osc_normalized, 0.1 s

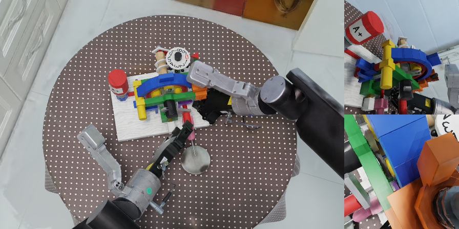R 504 -43 25, 19 63 -75, 96 -27 1, 0. L 413 -7 110, 84 -43 -35, 11 -49 87, 36. Camera 123 -6 1075, 32 2 -95, 6 -100 0

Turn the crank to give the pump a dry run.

[0.000, 0.000, 0.000, 0.000, 0.000, 0.000, 1.00, 0.021, -0.012, -0.006, 0.000, 0.000, 0.000, -0.04]
